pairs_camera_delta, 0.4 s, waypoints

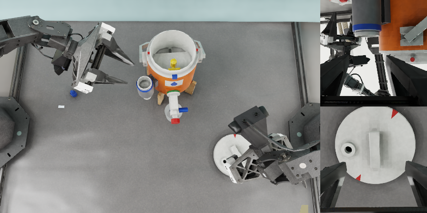R 214 122 723, -13 5 99, 88 -46 13, 65. L -79 -78 651, 83 36 42, 30 -93 21, 41. Camera 810, 0 -28 -96

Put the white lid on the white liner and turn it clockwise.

R: position x=+0 y=+2 z=+4 rotation rx=-0.2 ry=+0.1 rz=-0.3 grip=+1 | L: position x=+0 y=+0 z=+0 grip=-1
